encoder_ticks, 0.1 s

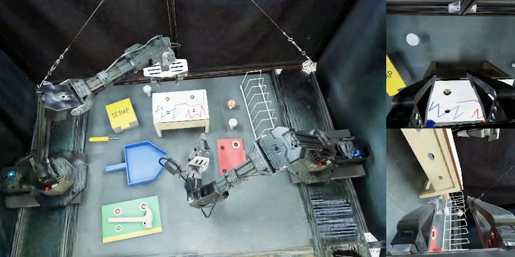R joints 18 41 1 -67 104 63, 70 -64 119, 98 -14 -11, 7 -28 96, 50. L joints 32 32 -31 8 83 -63, 294 37 157, 17 -1 -99, 5 -100 2, 54. Camera -287 -20 983, 42 -2 -91, -9 -100 -2
2249,2515,2062,1288,3234,2764,50,2410,2410,1700,2141,2992,1333,54

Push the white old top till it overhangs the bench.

2243,2541,2016,1213,3246,2649,50,2403,2419,1714,2145,2975,1333,55
